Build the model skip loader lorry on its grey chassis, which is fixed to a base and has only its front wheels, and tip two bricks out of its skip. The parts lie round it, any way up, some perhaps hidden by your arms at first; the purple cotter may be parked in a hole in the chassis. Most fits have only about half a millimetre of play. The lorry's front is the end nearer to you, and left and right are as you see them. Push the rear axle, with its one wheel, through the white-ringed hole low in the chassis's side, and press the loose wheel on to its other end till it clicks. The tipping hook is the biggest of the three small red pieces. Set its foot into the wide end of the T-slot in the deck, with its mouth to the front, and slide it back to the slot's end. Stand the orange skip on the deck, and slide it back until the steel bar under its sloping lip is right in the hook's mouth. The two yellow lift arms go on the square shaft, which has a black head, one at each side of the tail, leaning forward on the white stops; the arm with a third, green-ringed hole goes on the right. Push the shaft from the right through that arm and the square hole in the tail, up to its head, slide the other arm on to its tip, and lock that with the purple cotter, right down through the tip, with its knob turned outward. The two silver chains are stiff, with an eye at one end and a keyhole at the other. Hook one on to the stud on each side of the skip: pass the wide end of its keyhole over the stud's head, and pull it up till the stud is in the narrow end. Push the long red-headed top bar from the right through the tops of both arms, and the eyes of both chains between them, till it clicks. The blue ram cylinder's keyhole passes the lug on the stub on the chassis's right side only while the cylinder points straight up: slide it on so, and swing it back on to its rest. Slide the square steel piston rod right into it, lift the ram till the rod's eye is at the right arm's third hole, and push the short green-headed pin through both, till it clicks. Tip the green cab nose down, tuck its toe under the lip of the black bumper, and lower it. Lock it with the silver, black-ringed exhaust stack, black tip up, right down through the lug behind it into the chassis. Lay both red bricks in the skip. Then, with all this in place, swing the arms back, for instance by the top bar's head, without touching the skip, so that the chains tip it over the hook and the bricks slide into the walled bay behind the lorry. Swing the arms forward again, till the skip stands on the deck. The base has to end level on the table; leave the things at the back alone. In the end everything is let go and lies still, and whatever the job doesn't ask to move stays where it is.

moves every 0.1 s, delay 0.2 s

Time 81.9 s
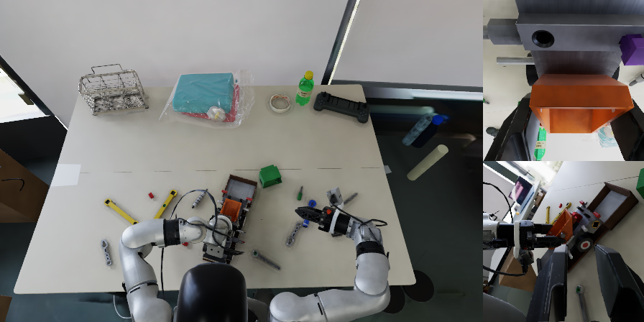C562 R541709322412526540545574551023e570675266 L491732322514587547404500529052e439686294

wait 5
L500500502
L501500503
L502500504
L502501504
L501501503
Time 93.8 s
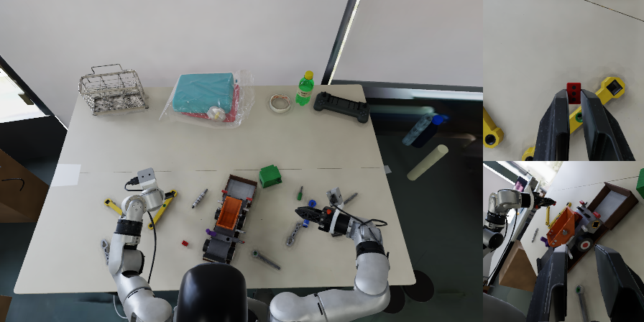C562 R541709322412526540545574551023e570675266 L435736345486587547596500528011e428699284

L542477484501545501490
L536484484501540502490
L530487486501534502490
L527488488501531502490e491472501
L527490490501529501490e492470501
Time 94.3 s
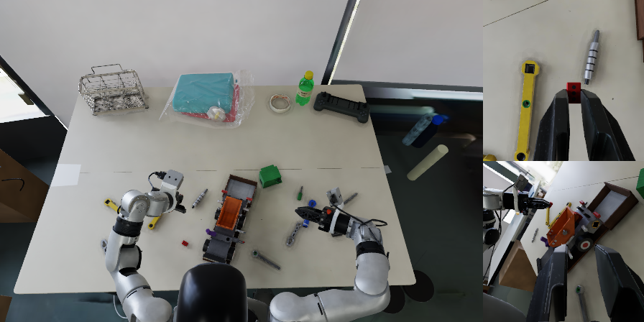C562 R541709322412526540545574551023e570675266 L456727338522586545591499458011e428694285

L527493491501528500490
L528495490501528499490
L526492492502528500490
L528491492502530500490
L529490492503532500490
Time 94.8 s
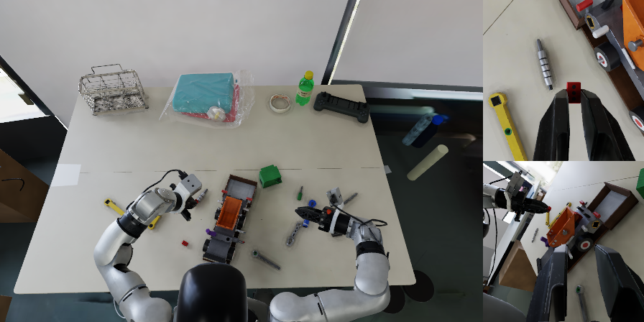C562 R541709322412526540545574551023e570675266 L468724332539587530563498423011e426683286

L533491490503535499490
L535491490503538499490
L537493490503540499490
L536494491503540499490
L529499493503534499490
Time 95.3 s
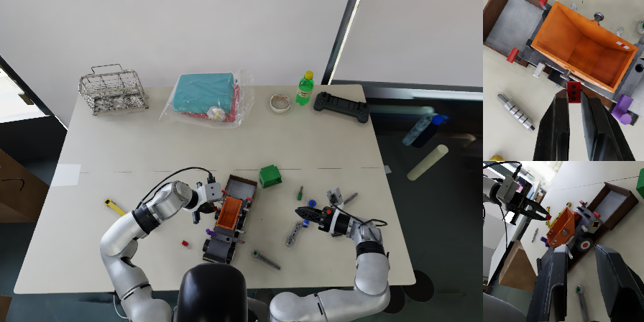C562 R541709322412526540545574551023e570675266 L484722325550586505513498401011e432679290

L523503497503527499490
L512512502503515499490
L505519506503506499490
L500512507503501498490
L501501507503500498490
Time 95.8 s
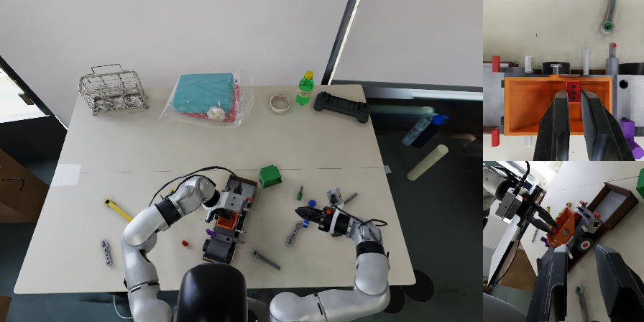C562 R541709322412526540545574551023e570675266 L495726321548586483470497405011e442681295

L501494507503499498490
L501494507502498498490
L501494506502498498490
L501494506502498498490
L502494505
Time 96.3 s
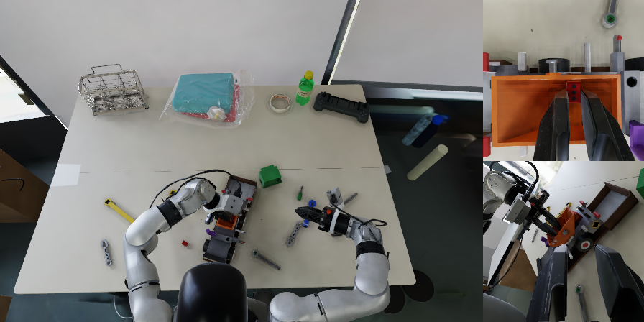C562 R541709322412526540545574551023e570675266 L495730321547586482468498405011e442683295

L501495504
L501496503
L501498501
hold
hold
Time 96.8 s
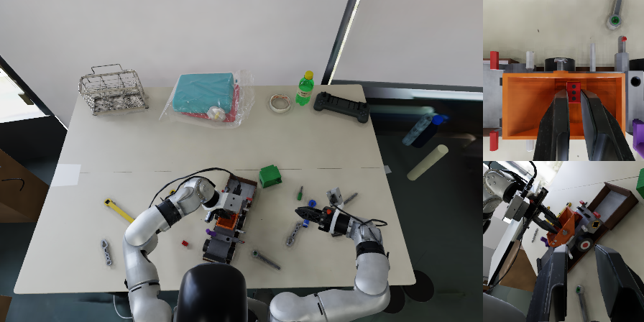C562 R541709322412526540545574551023e570675266 L495728322549586484470500405011e442683295

hold
L500503500
L500506500
L500508500
L500510500
L499508500
L498506499
L498505499
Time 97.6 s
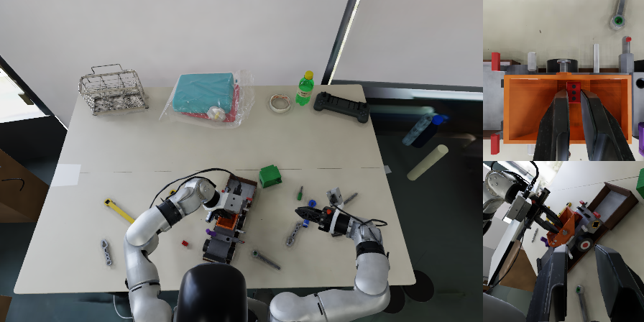C562 R541709322412526540545574551023e570675266 L495730323550585485470501405011e442684295

L498505499
L498504499
L498504499
L499503499
L499502499
hold
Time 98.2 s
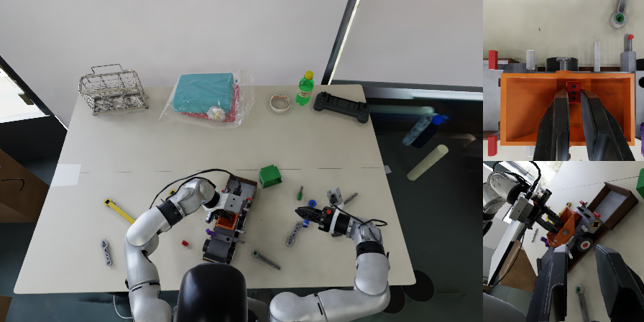C562 R541709322412526540545574551023e570675266 L495731323549586485470500405011e442684295

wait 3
L500500500500500500514
L500500500500500500509
L500500500500500500506
hold
hold
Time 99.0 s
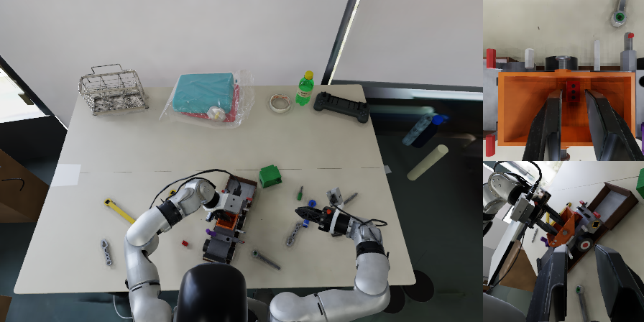C562 R541709322412526540545574551023e570675266 L495731322549586485470500405020e442684295

hold
L495490502
L489480503
L479469497502502504500
L473462490504504508500
L459474478507508515510
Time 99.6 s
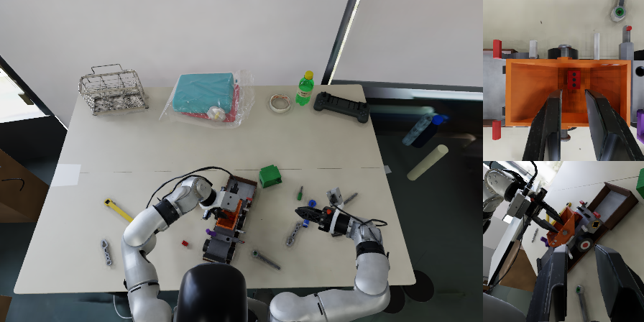C562 R541709322412526540545574551023e570675266 L491727324548587486471501404020e440682294

L449489470508510521510
L444514468509511524506
L447530470510512524500
L456541476508510520500
L464544481507509516500
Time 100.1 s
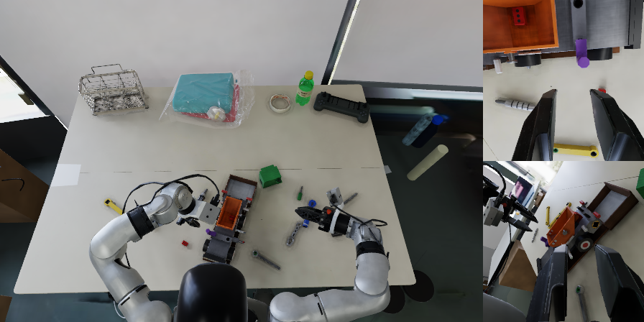C562 R541709322412526540545574551023e570675266 L470721314522597493460502408029e428672287

L475539488505506511500
L482532492504504508500
L490519497503502505500
L495509499502501503500
L498503500
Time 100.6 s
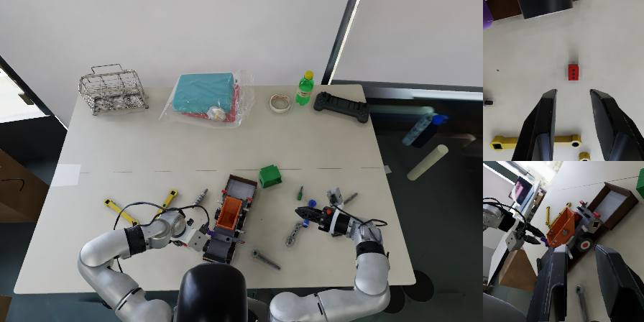C562 R541709322412526540545574551023e570675266 L457737306502600499451500413029e422675282

L499502499
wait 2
L500501500499499500500
hold
L500501500500497500500
L500501500500496500500
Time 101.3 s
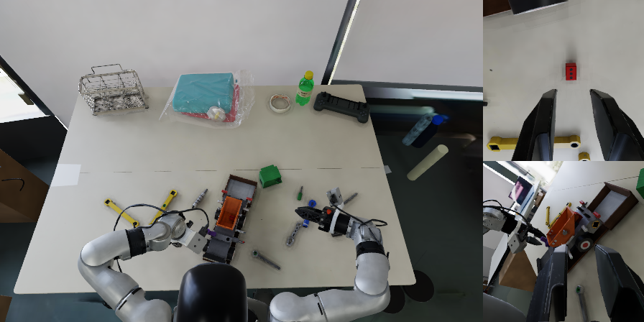C562 R541709322412526540545574551023e570675266 L457739306500600500450500413029e422675282

L501500500500496499500
L503500499
L503499499
L502499500
L502499500
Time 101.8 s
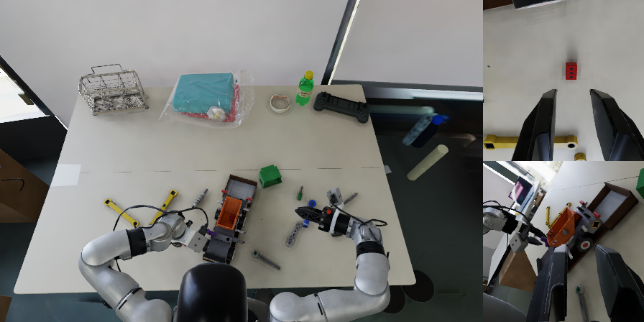C562 R541709322412526540545574551023e570675266 L456739307500600501454500411029e422676282

hold
hold
L501508500
L501514500
L500517500
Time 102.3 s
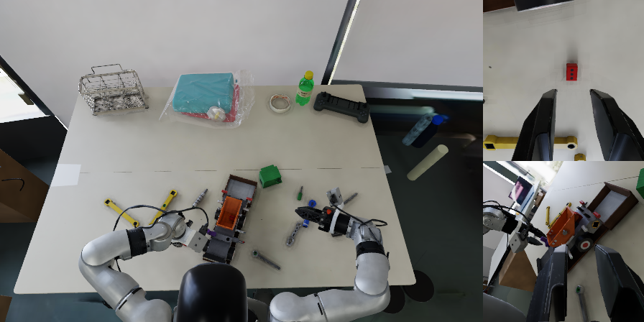C562 R541709322412526540545574551023e570675266 L457739306501600500454501411029e422676282

L498515502
L498512502
L497508502
L497508502
L497508502
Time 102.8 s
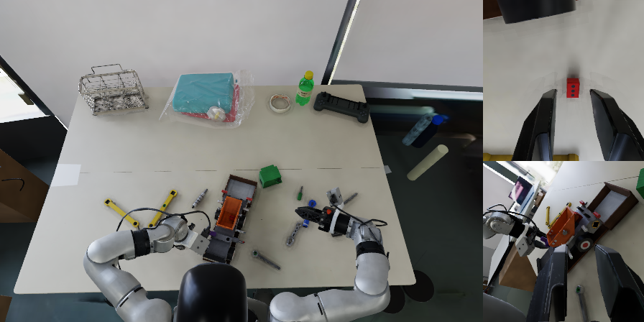C562 R541709322412526540545574551023e570675266 L458745306502600500454500411029e423679283

L498509501
L498509501
L498507501
L498504501500500501471
L498502500500500501471
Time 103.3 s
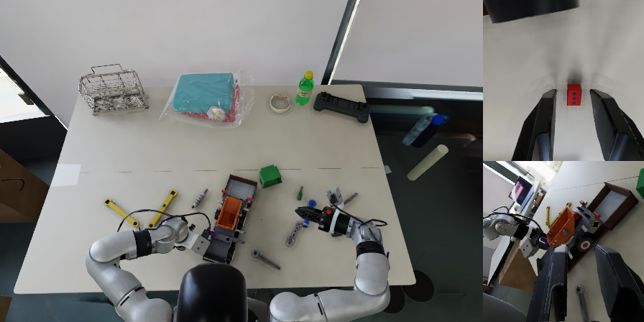C562 R541709322412526540545574551023e570675266 L458748306502600500454501411029e424681284

L497502500500499501484
L497502500500499501490
L497501500500499501490
L497501500500500501490
L497501500
L497501500
L498501500
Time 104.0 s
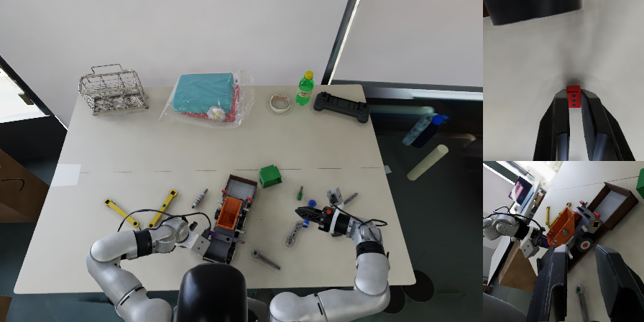C562 R541709322412526540545574551023e570675266 L458749306502600500454501411011e424681284

L498501500
L497501500
L498501500
L498501500
L498501500
L498501500
L498501500
L498501500
L498501500
L498501500
L498490500
L498479500
L504464504500498501490
L515454506
L525448514500497500490
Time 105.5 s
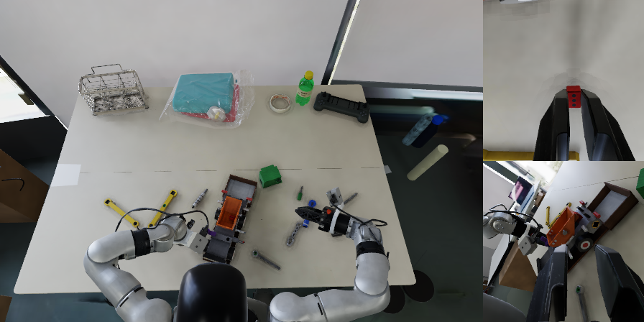C562 R541709322412526540545574551023e570675266 L456744307499600501455501411011e424679284

L532447518500496499490
L540451523500493498490
L544456525500491497490
L552470524498491496490
L556480523497490495490
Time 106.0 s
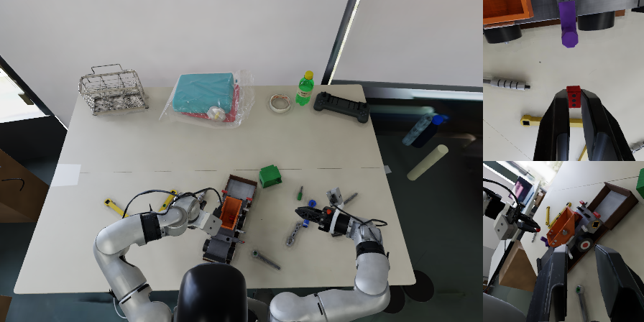C562 R541709322412526540545574551023e570675266 L469724315499600502459502409011e433670290

L547498517497491494490
L535510513498492495490
L518515508499495496490e518505502
L510514506500498497490e509502501
L502512503
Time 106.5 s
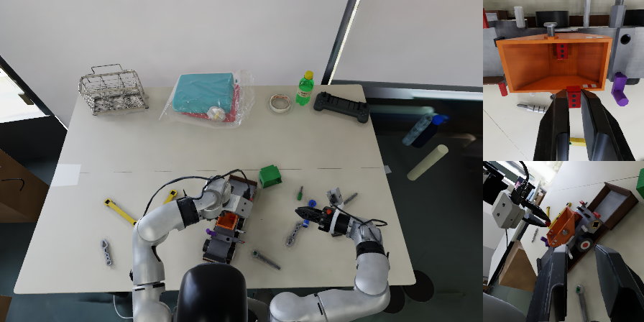C562 R541709322412526540545574551023e570675266 L489723323503600498468499405011e452671297

L503510501
L503512501
L502514500
L502504499
L504498500
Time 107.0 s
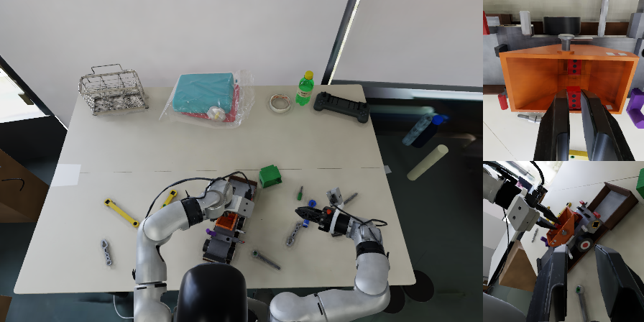C562 R541709322412526540545574551023e570675266 L489729324504600498470499404011e454673297

L504497500
L503496501
L503496501
L503496501
L502497500
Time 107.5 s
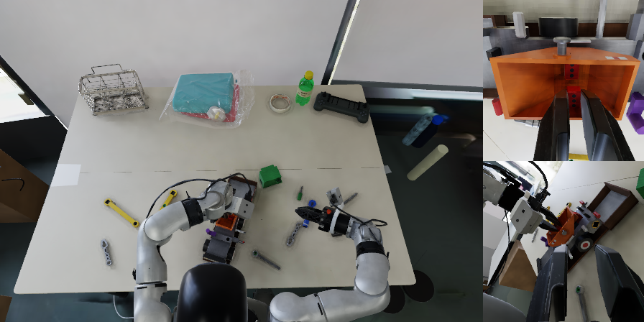C562 R541709322412526540545574551023e570675266 L490730324504600497470499405011e454674297

L502497500
L501498500
hold
hold
hold
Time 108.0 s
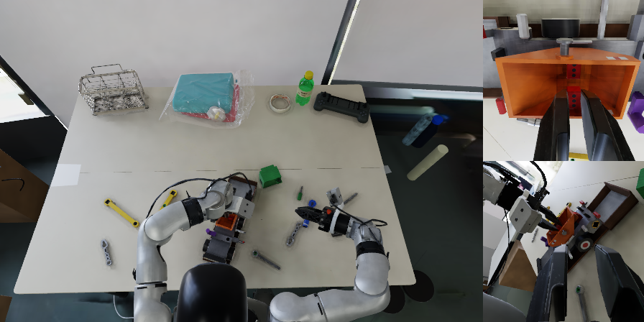C562 R541709322412526540545574551023e570675266 L490729324505600498470500405011e455673297

hold
L500502500
L500506500
L501508499
L501510499
L500508499
L499505500
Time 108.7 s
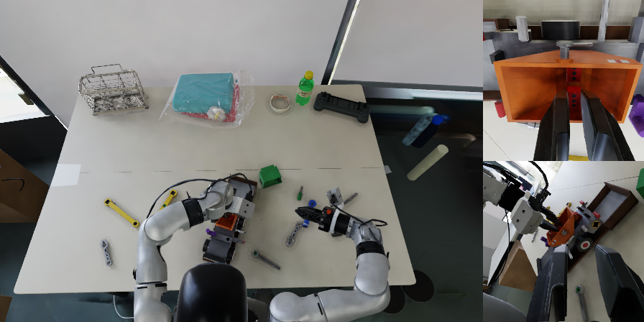C562 R541709322412526540545574551023e570675266 L490730324505600498469500405011e455674297

L499504500
L499503500
L499503500
L498503500
L498502500
L498502501
L499501501
